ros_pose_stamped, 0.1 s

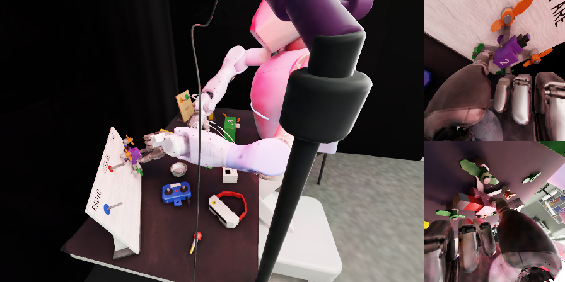R 407 3 39, -23 25 -94, -75 -66 0, 28, tips -51 -71 199, -48 -107 199, -28 -74 101, -8 -76 93, 11 -84 84. L 619 268 128, 88 41 -25, 43 -90 0, 42, tips -51 70 197, -49 121 196, -28 79 96, -7 80 91, 13 87 82. Camera 236 816 597, 12 -82 -55, -99 -15 0
right_pose: {position: {x: 0.4072, y: 0.0027, z: 0.0391}, orientation: {x: -0.897, y: 0.406, z: 0.159, w: 0.070}}
right_gripper: {position: 0.0275}
right_thumb: {thumb_x: -0.0508, thumb_y: -0.0708, thumb_z: 0.1986}
right_index: {index_x: -0.0481, index_y: -0.1074, index_z: 0.1993}
right_middle: {middle_x: -0.0281, middle_y: -0.0745, middle_z: 0.1009}
right_ring: {ring_x: -0.0084, ring_y: -0.0761, ring_z: 0.0928}
right_little: {little_x: 0.0113, little_y: -0.0839, little_z: 0.0837}
left_pose: {position: {x: 0.6189, y: 0.2681, z: 0.1283}, orientation: {x: -0.772, y: -0.173, z: -0.597, w: 0.133}}
left_gripper: {position: 0.0418}
left_thumb: {thumb_x: -0.0510, thumb_y: 0.0696, thumb_z: 0.1967}
left_index: {index_x: -0.0492, index_y: 0.1211, index_z: 0.1961}
left_middle: {middle_x: -0.0277, middle_y: 0.0788, middle_z: 0.0963}
left_ring: {ring_x: -0.0068, ring_y: 0.0802, ring_z: 0.0907}
left_little: {little_x: 0.0125, little_y: 0.0866, little_z: 0.0822}

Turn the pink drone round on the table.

right_pose: {position: {x: 0.4068, y: 0.0026, z: 0.0482}, orientation: {x: -0.897, y: 0.407, z: 0.159, w: 0.070}}
right_gripper: {position: 0.0193}
right_thumb: {thumb_x: -0.0509, thumb_y: -0.0707, thumb_z: 0.1987}
left_pose: {position: {x: 0.6188, y: 0.2678, z: 0.1281}, orientation: {x: -0.772, y: -0.173, z: -0.597, w: 0.133}}
left_gripper: {position: 0.0449}
left_thumb: {thumb_x: -0.0508, thumb_y: 0.0700, thumb_z: 0.1966}
left_index: {index_x: -0.0490, index_y: 0.1207, index_z: 0.1960}
